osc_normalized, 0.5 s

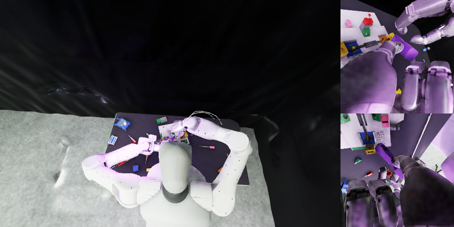R 412 20 221, -12 10 -99, -47 -88 -4, 21, tips -38 -80 197, -34 -105 195, -18 -75 99, 1 -78 91, 19 -87 80. L 378 37 214, 79 -59 -15, -60 -80 0, 20, tips -41 82 195, -41 111 196, -17 75 101, 3 76 93, 21 82 84. Camera -86 36 1324, 53 2 -85, 8 -100 2

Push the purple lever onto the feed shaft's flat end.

[0.012, -0.007, 0.083, 0.000, -0.003, -0.004, 0.51, 0.000, 0.000, 0.000, 0.000, 0.000, 0.000, 0.000, 0.000, 0.000, 0.000, 0.000, 0.000, 0.000, 0.000, 0.000, 0.000, 0.000, 0.000, 0.000, 0.000, 0.000, 0.76, 0.000, 0.000, 0.000, 0.000, 0.000, 0.000, 0.000, 0.000, 0.000, 0.000, 0.000, 0.000, 0.000, 0.000, 0.000]
